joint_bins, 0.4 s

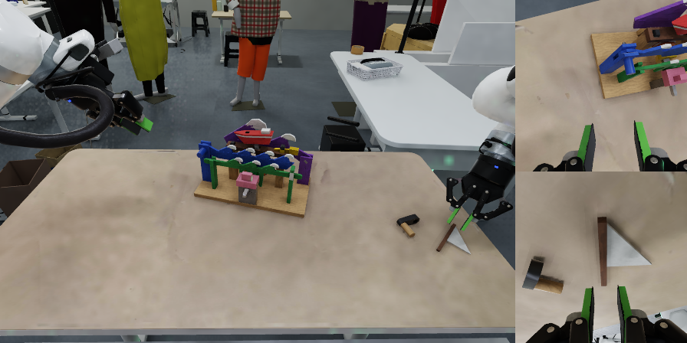R joints 36 4 -58 -129 18 102 16, 386 -492 59, -33 38 -87, -72 -70 -3, 26. L joints 17 -21 -21 -135 -52 128 45, 512 255 235, 32 -55 -78, -38 -82 43, 41. Camera -75 5 557, 79 -3 -61, -2 -100 2

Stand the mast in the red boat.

128 129 129 125 130 131 128 77 128 128 128 128 128 128 128 117
